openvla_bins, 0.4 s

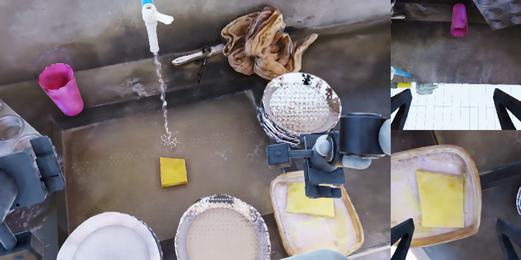R 249 98 736, 1 49 87, 6 -87 49, 89. L -243 33 457, -19 -35 92, -96 24 -11, 89. Camera 906, 0 -50 -86

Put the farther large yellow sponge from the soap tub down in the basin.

135 130 127 130 130 130 253 128 128 128 128 128 128 255
